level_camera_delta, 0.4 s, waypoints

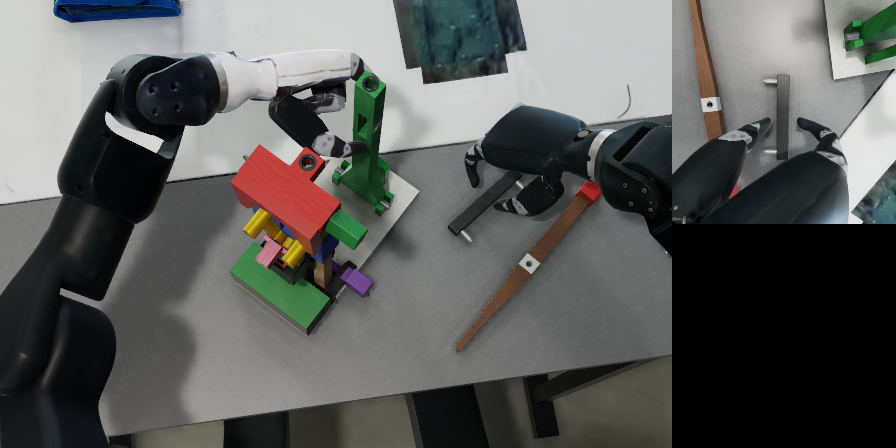R 168 983 314, -19 96 -19, -68 1 73, 27, tips 20 91 173, 21 138 190, 2 93 123, -16 98 125, -34 101 121. L 33 835 324, 70 49 -53, 62 -3 79, 15, tips 11 94 168, 13 132 178, 20 94 118, 37 92 111, 53 94 119. Camera 1018, 0 96 27, 100 0 0

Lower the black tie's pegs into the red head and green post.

R503508503501501500497t500499500i500500500r500500500 L500500500500500500485t500500500i500500500
